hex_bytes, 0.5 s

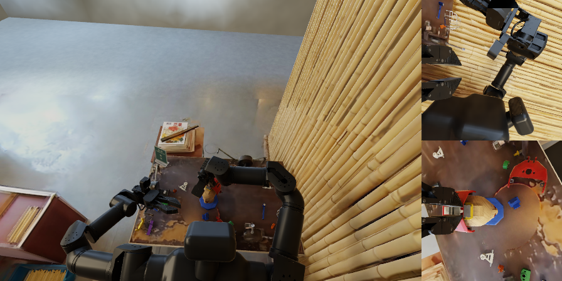R 17 1033 573, 11 97 22, -88 -1 48, 17. L -143 948 394, 92 -16 -37, -40 -28 -87, 25. Camera 1261, 2 75 66, 100 -2 0

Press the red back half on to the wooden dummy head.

8157FB833800800800FFF800800800800800800C34
